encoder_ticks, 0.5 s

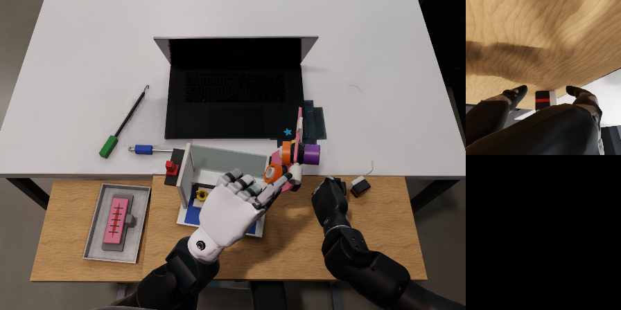R joints -40 -39 60 -7 -93 8 49, 483 -232 24, 40 -51 -76, 81 58 4, 48, tips 11 87 164, 12 154 178, -5 101 117, -19 108 113, -38 117 110. L joints -29 4 -35 -22 76 5 9, 380 -71 323, 65 -75 -12, -1 -16 99, 46, tips 10 96 159, 11 163 162, 26 112 111, 34 109 111, 57 108 108. Camera 133 -19 880, 47 4 -88, 9 -100 0
1596,1610,2730,1964,990,2144,2603,48,11,87,164,12,154,178,-5,101,117,-19,108,113,-38,117,110,1721,2088,1645,1793,2910,2109,2154,46,10,96,159,11,163,162,26,112,111,34,109,111,57,108,108

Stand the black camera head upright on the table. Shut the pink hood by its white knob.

1588,1617,2751,1998,953,2136,2606,54,11,87,164,12,154,178,-5,101,117,-19,108,113,-38,117,110,1720,2091,1646,1793,2910,2109,2152,43,10,96,159,11,164,162,26,112,111,34,109,111,57,108,108
